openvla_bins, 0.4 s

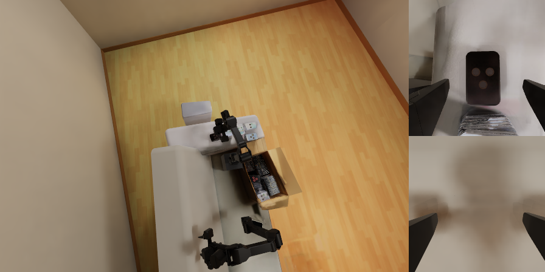R -20 649 919, -77 25 59, -14 -96 23, 86. L 105 -21 1242, -40 34 85, -27 -93 24, 76. Camera 1329, 0 -23 -97

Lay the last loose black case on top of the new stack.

done
